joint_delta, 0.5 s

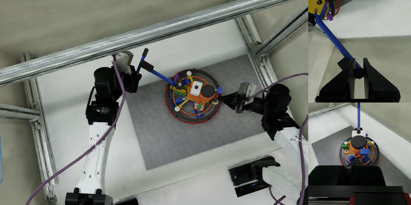R joints -12 76 34 9 -61 -28, 324 -229 148, 58 77 -26, 80 -60 -1, 0. L joints -19 113 95 -14 25 -3, 493 60 201, 59 -65 -47, 60 75 -28, 16. Camera 233 70 956, 18 -5 -98, -28 -96 0

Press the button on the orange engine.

R446479505415455427500 L501503506490514501485
